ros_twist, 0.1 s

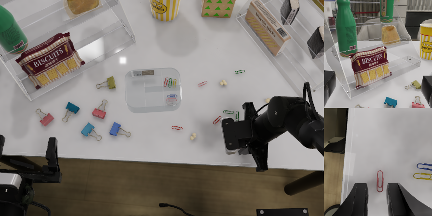R 231 -187 36, -5 20 -98, 99 14 -2, 17. L 180 289 178, 100 -1 -3, -1 -100 -6, 90. Camera 7 6 850, 36 1 -93, 4 -100 0

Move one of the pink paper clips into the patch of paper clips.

right_twist: {linear: {x: 0.006, y: 0.002, z: -0.046}, angular: {x: 0.00, y: 0.00, z: 0.00}}
right_gripper: {position: 0.019}
left_twist: {linear: {x: 0.000, y: 0.000, z: 0.000}, angular: {x: 0.00, y: 0.00, z: 0.00}}
left_gripper: {position: 0.090}
